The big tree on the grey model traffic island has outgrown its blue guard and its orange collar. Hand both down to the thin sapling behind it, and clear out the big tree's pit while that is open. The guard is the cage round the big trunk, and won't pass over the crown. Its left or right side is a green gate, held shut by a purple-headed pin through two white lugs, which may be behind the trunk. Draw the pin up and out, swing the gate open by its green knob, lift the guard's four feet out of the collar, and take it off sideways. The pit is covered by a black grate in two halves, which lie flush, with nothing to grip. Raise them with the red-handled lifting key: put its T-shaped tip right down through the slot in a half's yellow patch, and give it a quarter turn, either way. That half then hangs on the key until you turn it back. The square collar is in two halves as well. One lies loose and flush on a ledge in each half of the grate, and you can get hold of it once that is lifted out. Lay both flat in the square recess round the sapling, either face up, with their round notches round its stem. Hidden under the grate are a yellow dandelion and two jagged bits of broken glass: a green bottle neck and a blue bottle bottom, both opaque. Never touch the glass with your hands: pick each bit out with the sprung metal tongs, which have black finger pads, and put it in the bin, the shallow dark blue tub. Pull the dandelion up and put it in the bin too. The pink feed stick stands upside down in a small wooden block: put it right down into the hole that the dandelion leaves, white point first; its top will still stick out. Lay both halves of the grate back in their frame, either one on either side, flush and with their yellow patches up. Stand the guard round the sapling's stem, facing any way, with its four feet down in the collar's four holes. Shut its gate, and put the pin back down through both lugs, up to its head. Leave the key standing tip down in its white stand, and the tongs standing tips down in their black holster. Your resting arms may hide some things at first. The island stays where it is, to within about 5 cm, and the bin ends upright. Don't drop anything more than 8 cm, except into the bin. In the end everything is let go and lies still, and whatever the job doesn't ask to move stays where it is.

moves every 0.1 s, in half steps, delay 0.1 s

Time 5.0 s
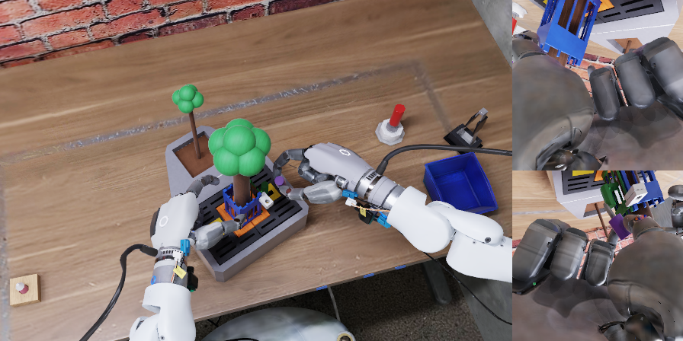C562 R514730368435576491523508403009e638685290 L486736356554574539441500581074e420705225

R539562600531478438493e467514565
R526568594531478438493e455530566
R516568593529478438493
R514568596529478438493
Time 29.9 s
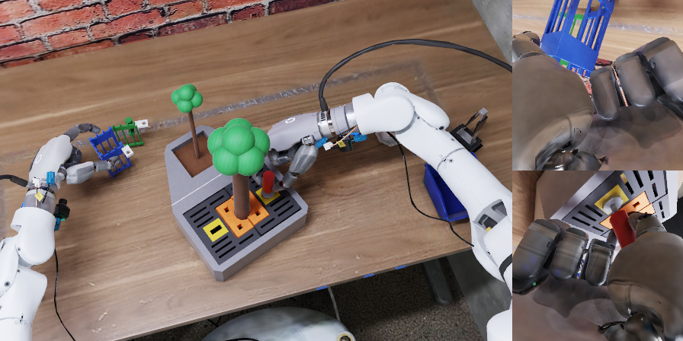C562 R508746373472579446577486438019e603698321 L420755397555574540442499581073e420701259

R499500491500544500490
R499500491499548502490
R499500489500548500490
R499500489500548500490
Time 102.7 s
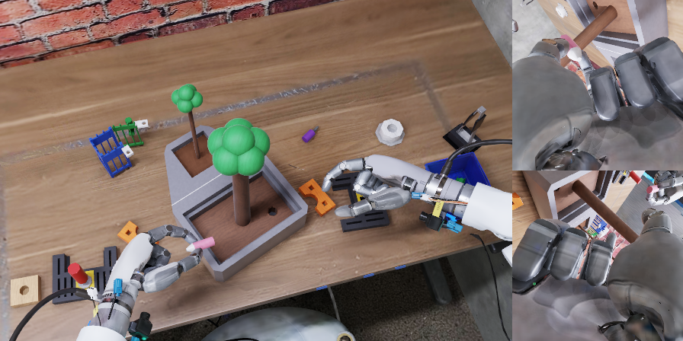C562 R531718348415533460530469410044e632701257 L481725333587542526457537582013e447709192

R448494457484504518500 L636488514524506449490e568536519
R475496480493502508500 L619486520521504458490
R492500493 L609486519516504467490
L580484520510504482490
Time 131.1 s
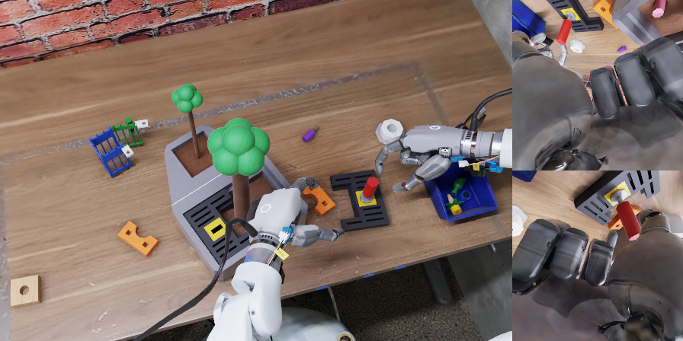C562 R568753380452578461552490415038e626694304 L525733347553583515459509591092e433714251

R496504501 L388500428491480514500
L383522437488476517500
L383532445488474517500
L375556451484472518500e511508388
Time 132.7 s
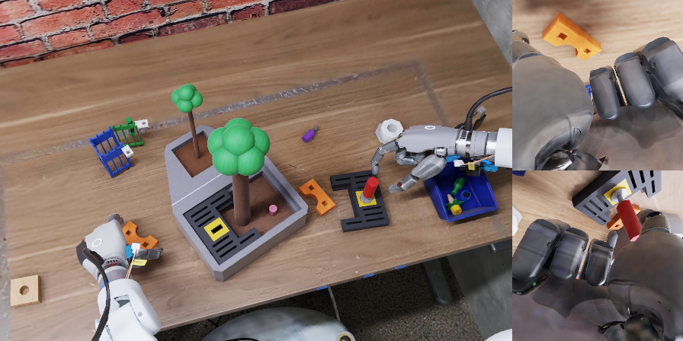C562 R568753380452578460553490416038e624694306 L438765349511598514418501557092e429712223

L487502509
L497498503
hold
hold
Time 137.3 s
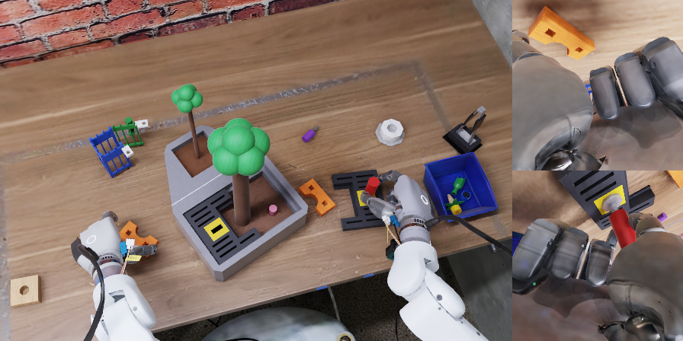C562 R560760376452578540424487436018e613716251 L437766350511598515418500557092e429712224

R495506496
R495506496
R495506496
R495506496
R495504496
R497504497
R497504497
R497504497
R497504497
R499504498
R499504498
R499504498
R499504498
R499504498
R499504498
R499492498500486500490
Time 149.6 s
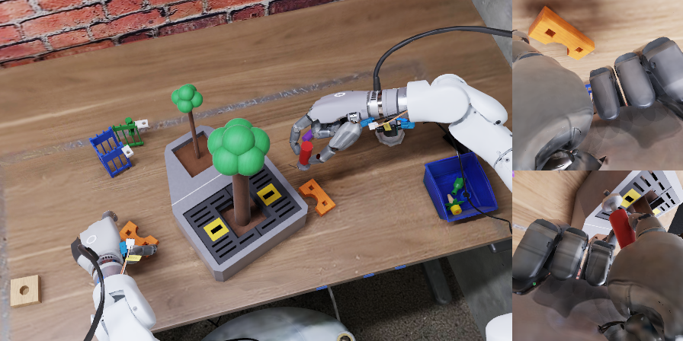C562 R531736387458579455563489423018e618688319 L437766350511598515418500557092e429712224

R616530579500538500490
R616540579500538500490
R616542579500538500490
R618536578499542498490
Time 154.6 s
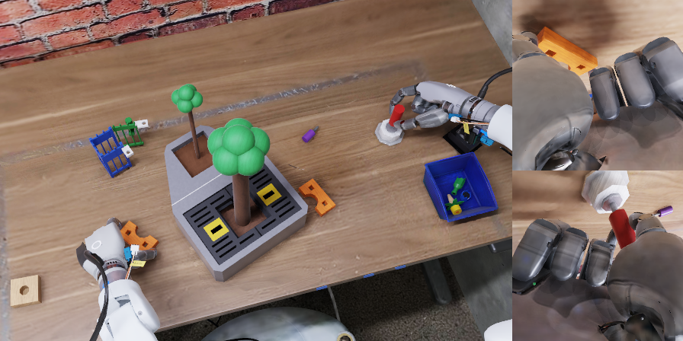C562 R578759419440579488504488401034e620691314 L437773350510598515418500557076e432714223

R503494503 L500502500500500500460
R503494505 L500502500500500500460
R501492504
R501490504
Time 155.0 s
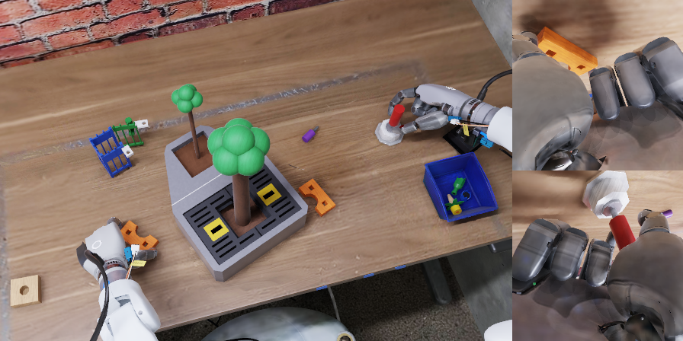C562 R578760419440579488504488401035e620691314 L437773350510598515418500557076e432714223

R501490504
R503492505
R502492507
R502492507
R502492507
R502490507
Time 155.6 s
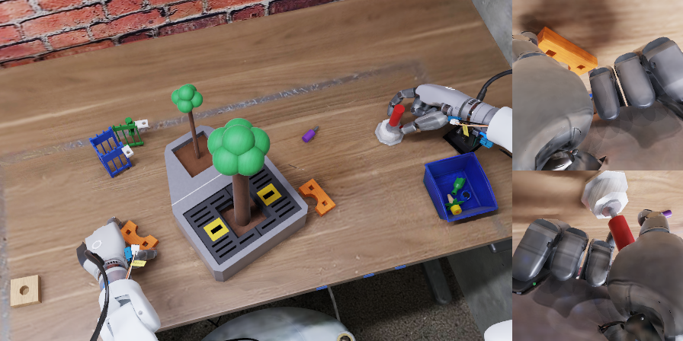C562 R578760418440579488504488401035e620691314 L437773350510598515418500557076e432714223

R500490506
R501490504
R503492505
R505492506
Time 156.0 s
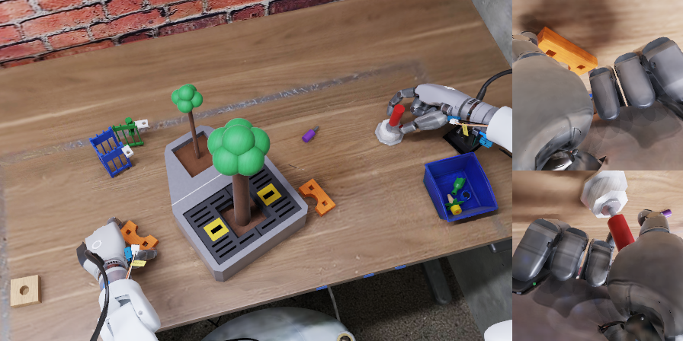C562 R578759418440579488505488401035e620691314 L437773350510598515418500557076e432714223

R503492505
R502492507
R503492505
R502490507
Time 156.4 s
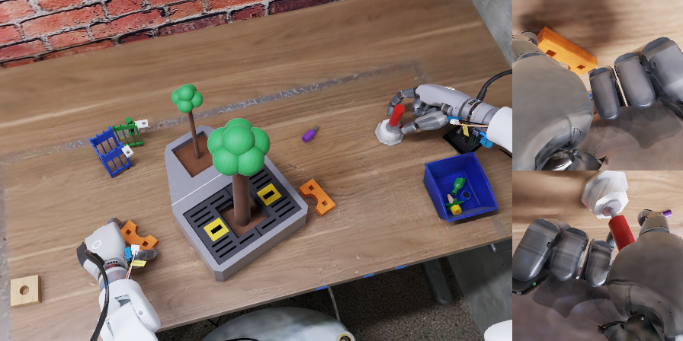C562 R578760419440579488504488401035e620691314 L437773350510598515418500557076e432714223

R500490506
R503492505
R503492505
R516474509502500501540 L500482500
R528458511502500501540 L500462500
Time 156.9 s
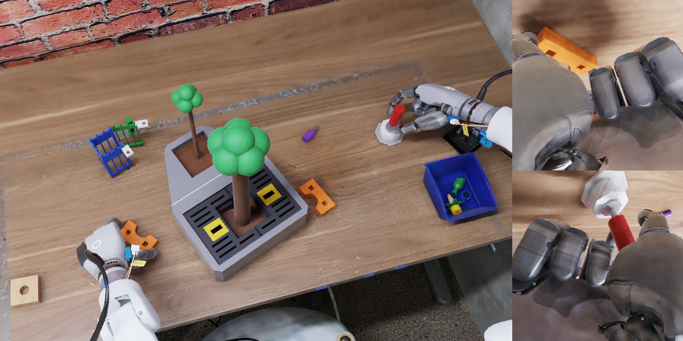C562 R579759418440579487505487401055e621690314 L437773349510598514418500557076e431714224

R517438513504500501538 L502426520500506500490
R495434509504500501521 L506396542504512501490
R442434491504494499510 L513380567506518502490
R403436477504490499500 L524380578506522500490
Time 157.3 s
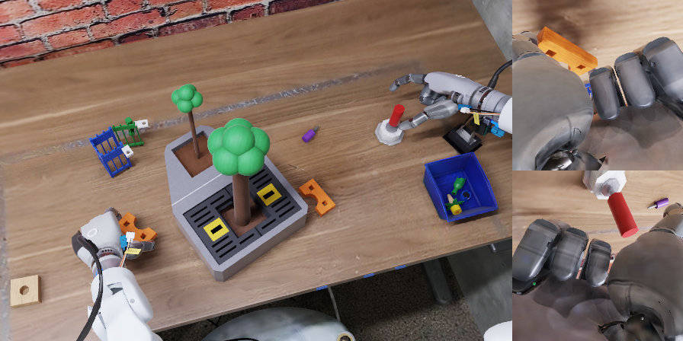C562 R579748419441580488505489401092e626687311 L438759354511599511421502562076e426710230

R374448455507478498500 L542406594506524500490
R372464440507470496500 L554432602506524502490
R399504427511460493500 L570466605504524501490
R425536418515452492500 L573478610504522501490
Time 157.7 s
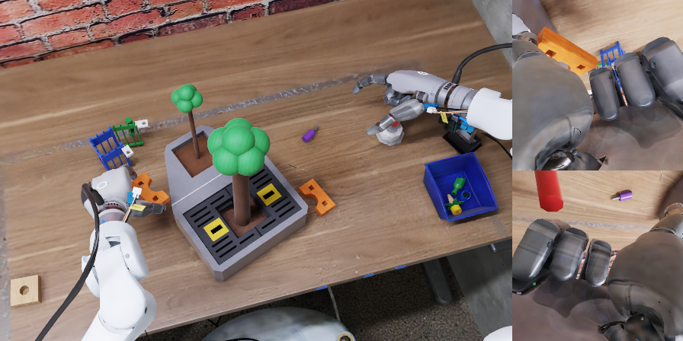C562 R555743408447583482524494403092e629685308 L448748371513599511432501574076e423708245

R444566410513452491500 L572496599504518501490
R452574410513456491500 L567504588504516501490
R452572412510466495500 L549514559502510501490
R449566415507476498500 L533514537
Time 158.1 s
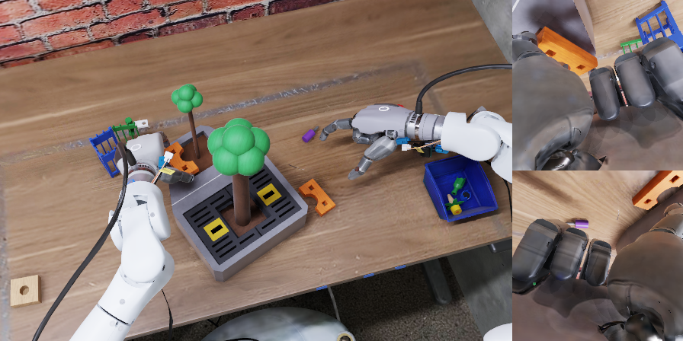C562 R545758389461588475553499415092e625690309 L461751387514598510441500580076e429709258

R459548435504486499500 L516506517
R469532451500490500500 L510496509
R485512481 L502490507
R494500498 L502488507
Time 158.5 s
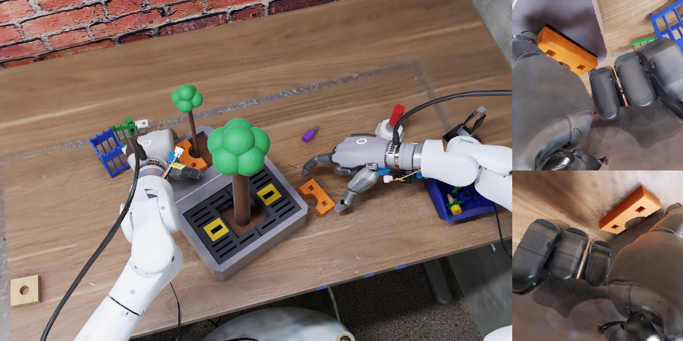C562 R538767379464589472560499420092e624694307 L462753388514599510440501580076e431710261

R499494504 L503488505
R500494506 L503488505
R501494504 L501490504
R501494504 L501490504
R500494506 L503488505
R500494506 L503490505
R501494504 L501490504
R501492504 L501490504
R500492506 L503488505
R500494506 L503490505
R500494506 L501490504
R500494506 L501490504
R500494506 L501490504
R501494504 L503490505
R499494504 L503490505
R499494504 L502490507504500499490
R499494504 L501488509505498497490
R501494504 L503496505
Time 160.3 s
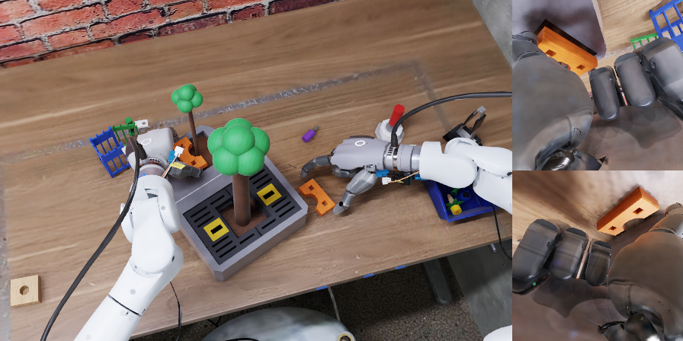C562 R538767379464589472559499420092e623694307 L463752389514598511440499580076e431710261

R501494504 L501504502
R499494504 L500508500
R499494504 L500506500
R501494504 L502508501
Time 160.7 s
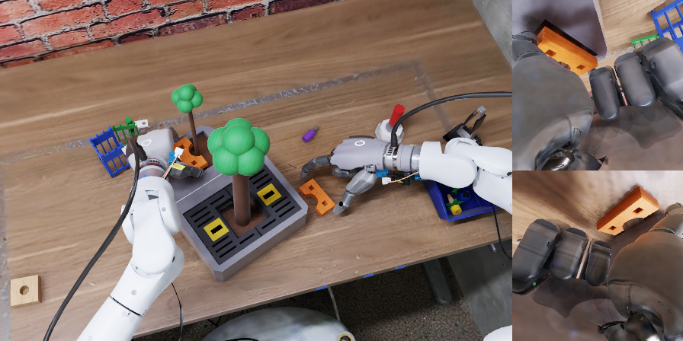C562 R538767379464589472560500420092e623694307 L463753389515598512440500580076e432711261

R501496504 L501510502
R501496504 L501506502
R501496504
R501496504 L501496502
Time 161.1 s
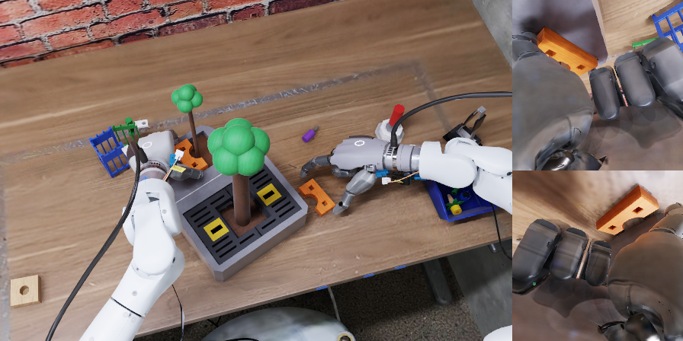C562 R538767379464589472560500420092e623694307 L463755389515598512440500580076e432711261

R501496504 L501496502
R501496504 L502496501
hold
hold
hold
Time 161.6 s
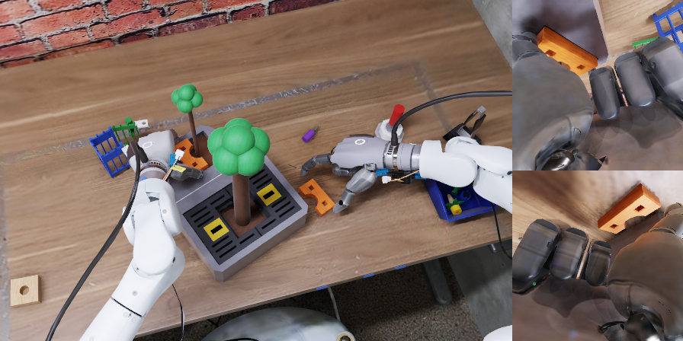C562 R538766379463589473559500420092e623694308 L463755390515598512440500580076e432711261

hold
hold
hold
L498500499500500500521
L498500499500500500521
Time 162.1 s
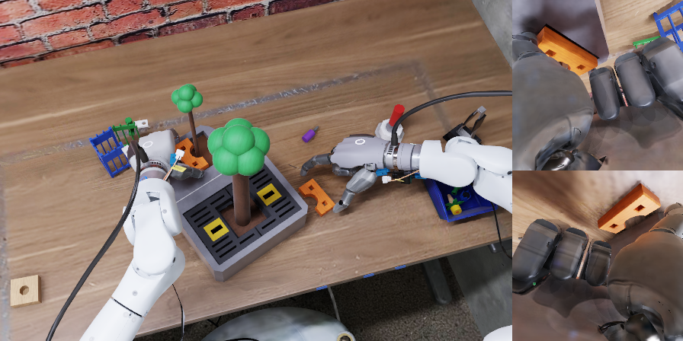C562 R538766379463589473559500420092e623694308 L463755390515598512440499580076e432711261

L498500499500500500518
hold
hold
hold
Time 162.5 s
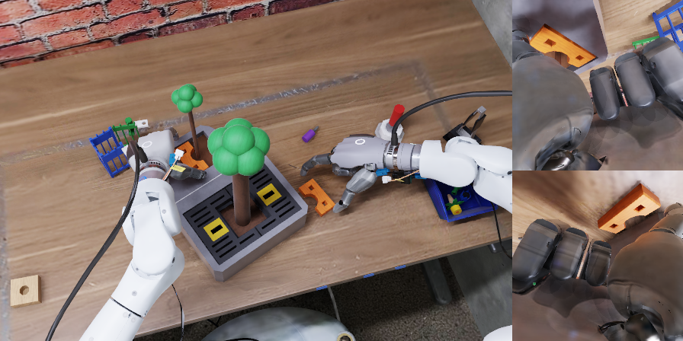C562 R538766379463589473559500420092e623694308 L463755390515598512440499580092e432711261

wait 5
R501516498
R501530498
R501540496
R501538498
R500522500
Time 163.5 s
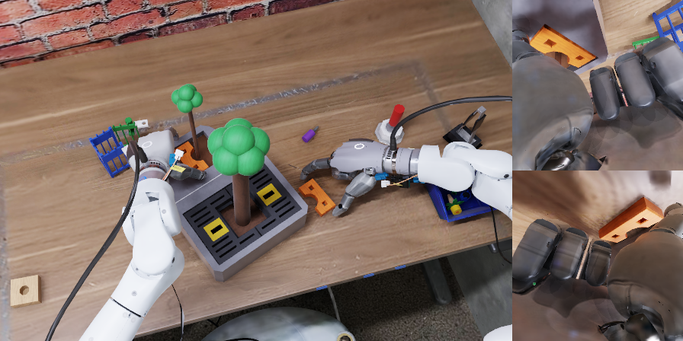C562 R539772379463589473559500420092e621696308 L463755390515598512440499580092e432711261

R498508499
hold
hold
hold
R498502499501500498460
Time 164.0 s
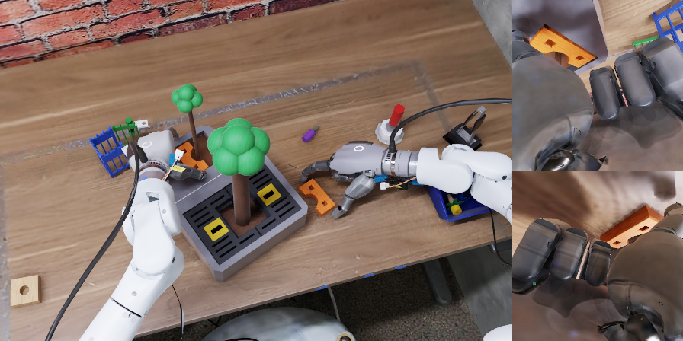C562 R539773379463589473559500419092e620697309 L463755390515598512440499580092e432711261

R500502500501500498460
R501502498500500500460
R503504497500500500460
R503504497500500500460
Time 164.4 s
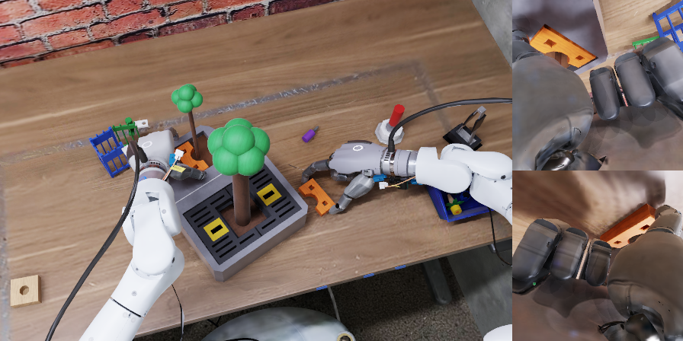C562 R538773380463589474559500419074e620697309 L463755390515598512440499580092e432711261

R501502496
hold
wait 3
R500482500 L497482497500500500482
R499464502 L492464493500500500482
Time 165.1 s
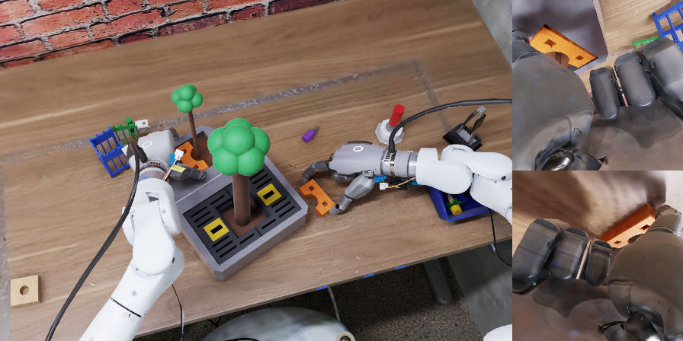C562 R538772379464589473559500419074e621696309 L463754389515598512440500580084e431710260

R484434526502500499490 L466446494506500494493
R468416543503500497490 L443436495512500489500
R446400561508500494490 L402448493516498482500
R435396570511500493490 L381460493518498476500
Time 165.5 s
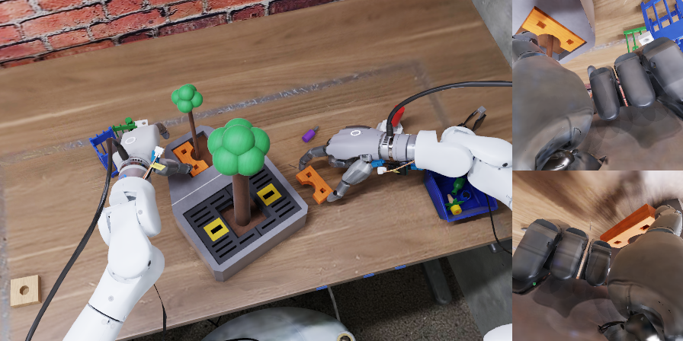C562 R534759386467591474559498419074e621693311 L455743388525595518442500581075e426708254

R411414559514500490490 L355478502517496480500
R393434549514502488490 L348492510513496483500
R375460533512500489490 L356510521509496486500
R367474531509498492490 L360522528508496488500
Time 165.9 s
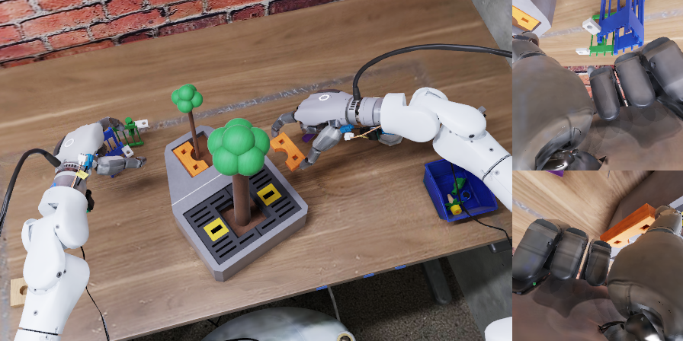C562 R515747396475595482557500418074e613692319 L430741390537589527442500581075e420705248

R365486530506498495490 L396536525515498479500
R369492533503500497490 L423548518521498473500
R384504523503500497490 L463554505516498474500
R395514514 L483548501511498478500
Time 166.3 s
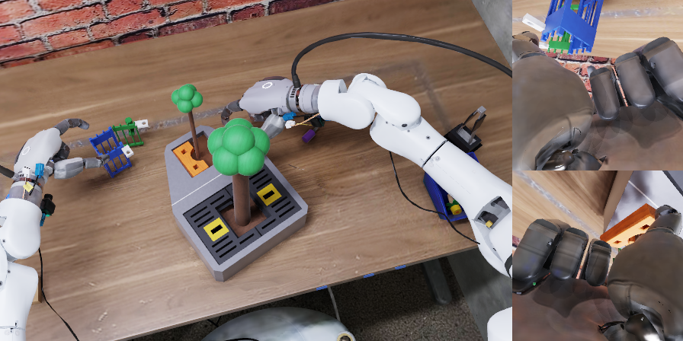C562 R492746401477596485558501418074e599695326 L415747393549579536442499581075e420704252

R429524501 L498522501506500487500
R457528491 L497510503
R485520495 L499498504
R494506498 L501496504
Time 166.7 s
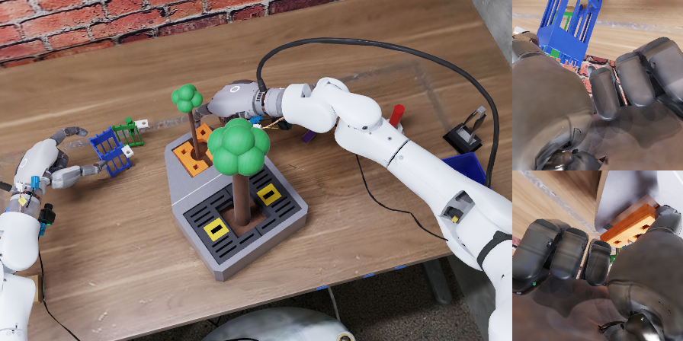C562 R479750400478596485558501419074e588696329 L414752393555574539441500581075e422705256

hold
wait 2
R498504501500502500490
R496506501500504500490
R496510499
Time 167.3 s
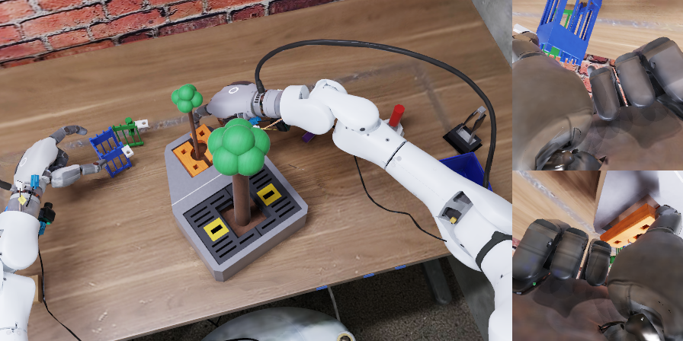C562 R479751401478596486557501418074e588696329 L414751393555574539441500581075e422705256

R497512497
R499514498
R499514498
R497514495
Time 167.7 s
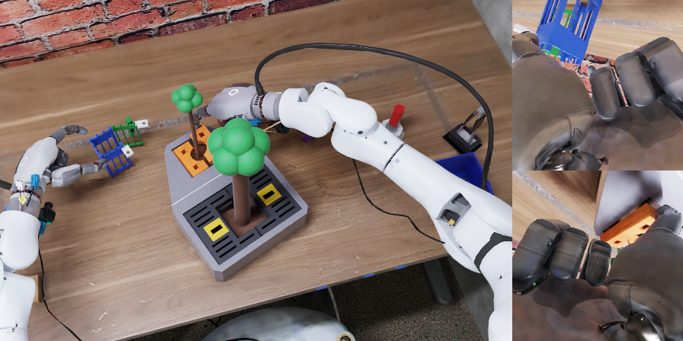C562 R479753401478596486556501417074e587697329 L414751393555574539441500581075e422705256

R495514494
R495510494493500510490
R495506494486500519490
R502508499483500522490
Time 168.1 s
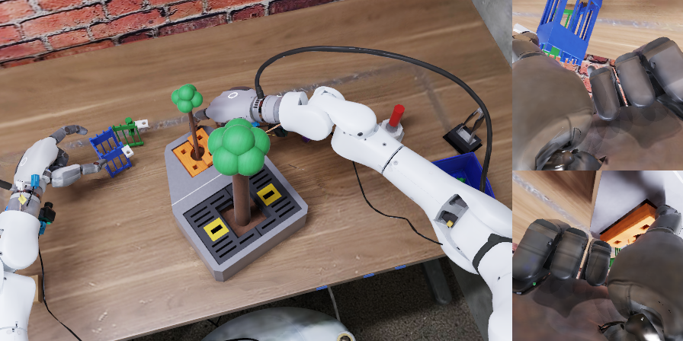C562 R478754400471594481557501418074e586697329 L414751393555574539441500581075e422705256

R504508501482500524490
R503506503490500514490
R503504505
hold
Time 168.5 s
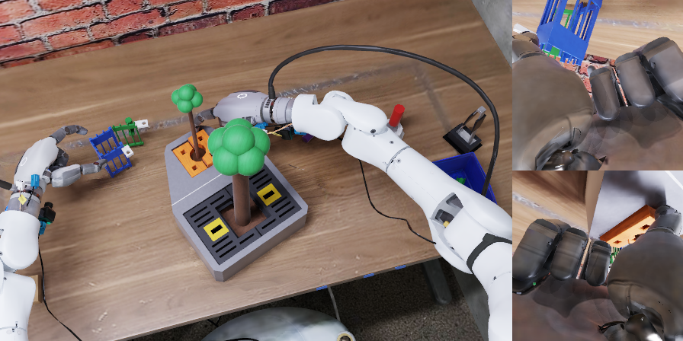C562 R478755400462589474556500417074e584697329 L414751393555574539441500581075e422705256

hold
hold
hold
R499498498500500500523
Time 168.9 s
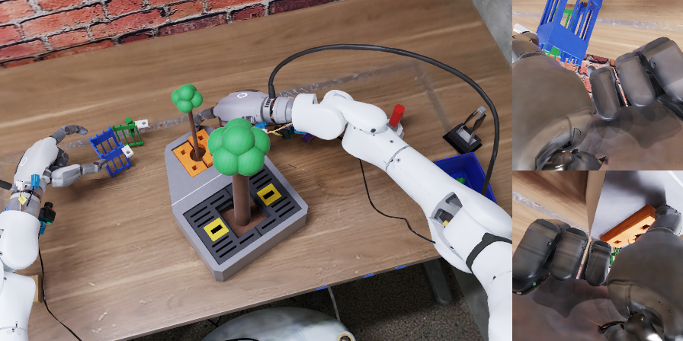C562 R478755400462589474556500417074e584697329 L414751393555574539441500581075e422705256

R499498498499500502523
R500500500499500502519
hold
hold
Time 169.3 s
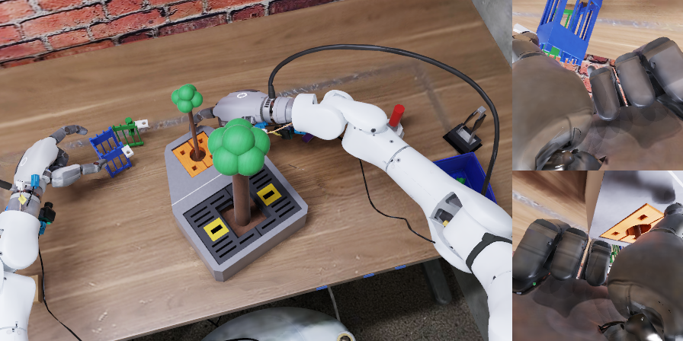C562 R478755400462589474557500418092e584697329 L414751393555574539441500581075e422705256

hold
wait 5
L512508508
L524516516
L530518518
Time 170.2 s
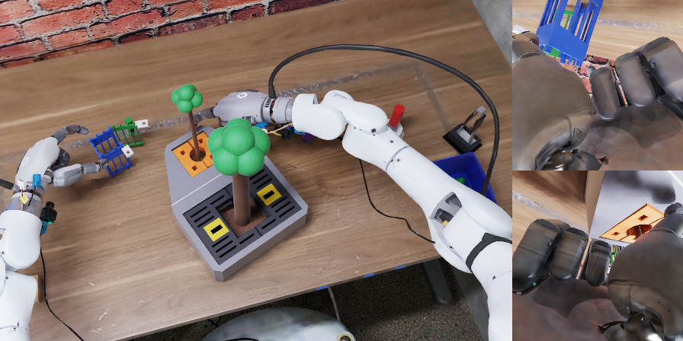C562 R478755400461588474557501418092e584697329 L416753395555574539441500581075e423705257

L528516519
L515508513
L505500506
L498498501
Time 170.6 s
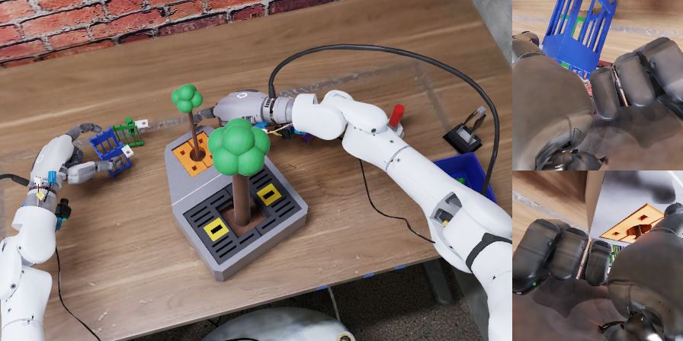C562 R478755400461588474557501418092e584697329 L420755397555574539442501581075e425706260

L496498501
L496498501
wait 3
L498498499499500502460
L498498499499500502460
L501500498500500500460
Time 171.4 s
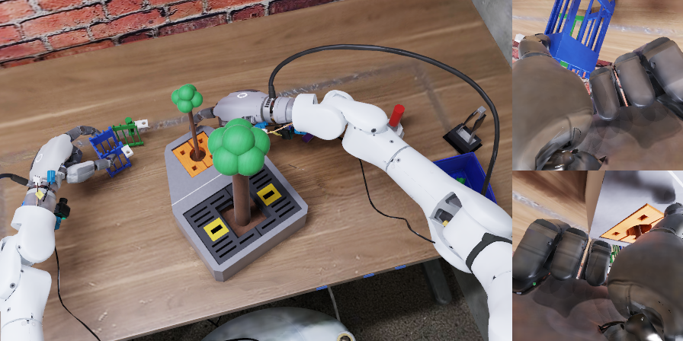C562 R478755400461588474557501418092e584697329 L420755397554574539441500581050e425706260

L502500499500500500460
L502502499500500500460
L502500499500500500460
hold
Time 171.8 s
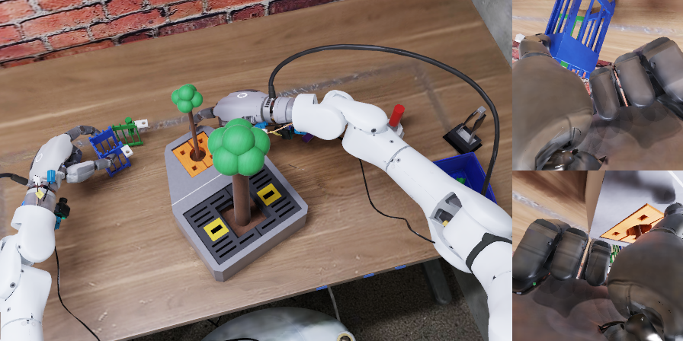C562 R478755400461588474557501418092e584697329 L420755397554574539441500581050e425706259

hold
hold
hold
R504482501500500500482 L502480501
R509464505500500500482 L504462501
